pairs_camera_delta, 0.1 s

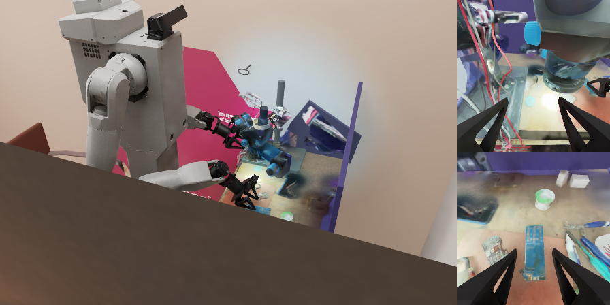R 109 213 1619, 72 65 24, -27 59 -76, 62. L 76 -47 1809, 87 48 -6, -34 50 -80, 89. Camera 1128, 0 -83 -56

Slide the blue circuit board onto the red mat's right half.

R: position x=-1 y=-2 z=+3 rotation rx=+0.2 ry=-0.3 rz=-0.2 grip=+1 | L: position x=+1 y=-1 z=-3
